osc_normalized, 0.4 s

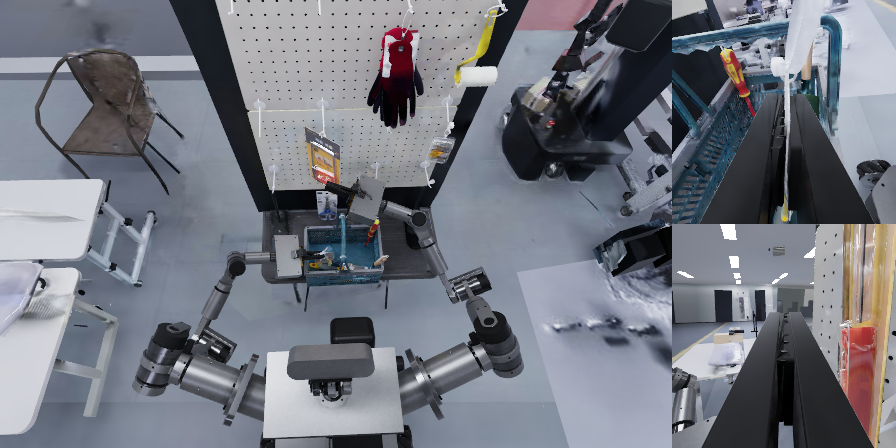R 513 -11 490, 31 93 22, 95 -31 0, 0. L 403 32 226, 15 -94 -32, -98 -9 -20, 2. Camera -119 -9 1399, 48 -2 -88, -4 -100 0

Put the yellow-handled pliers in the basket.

[0.000, 0.000, 0.000, 0.000, 0.000, 0.000, 1.00, -0.129, 0.013, -0.209, 0.000, 0.000, 0.000, 1.00]
